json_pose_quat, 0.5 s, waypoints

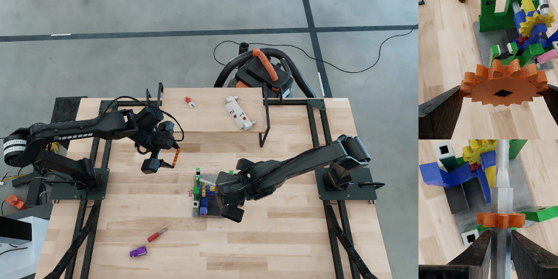R -69 -66 170, 18 29 -94, 94 -34 8, 16. L 48 132 179, -21 -62 -76, -97 24 8, 69. Camera -295 -10 1042, 43 2 -90, 0 -100 -2
{"right": {"position": [-0.069, -0.066, 0.170], "rotation": [0.066, -0.802, -0.571, -0.162], "gripper": 0.016}, "left": {"position": [0.048, 0.132, 0.179], "rotation": [0.295, 0.589, -0.730, 0.185], "gripper": 0.069}}

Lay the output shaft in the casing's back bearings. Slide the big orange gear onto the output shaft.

{"right": {"position": [-0.018, -0.030, 0.168], "rotation": [0.021, -0.738, -0.648, -0.187], "gripper": 0.000}, "left": {"position": [0.028, 0.137, 0.168], "rotation": [0.368, 0.637, -0.648, 0.198], "gripper": 0.058}}
